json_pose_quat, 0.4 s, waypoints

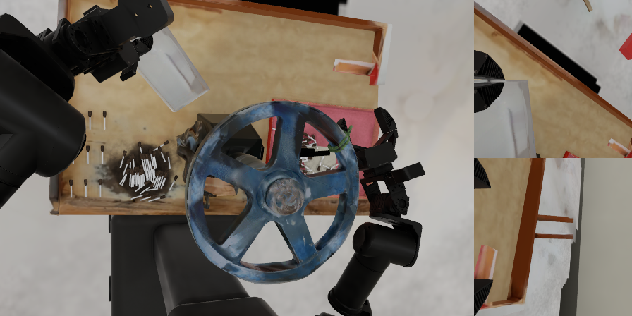R 474 -324 115, 92 27 -27, 28 -96 -1, 94. L 572 169 231, 27 -46 -85, -87 -50 0, 3. Camera 460 204 905, -12 -29 -95, 3 -96 29
{"right": {"position": [0.474, -0.324, 0.115], "rotation": [0.090, -0.790, -0.109, -0.596], "gripper": 0.094}, "left": {"position": [0.572, 0.169, 0.231], "rotation": [0.137, 0.831, -0.482, 0.240], "gripper": 0.003}}

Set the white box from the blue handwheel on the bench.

{"left": {"position": [0.604, 0.114, 0.088], "rotation": [0.139, 0.832, -0.482, 0.238], "gripper": 0.001}}
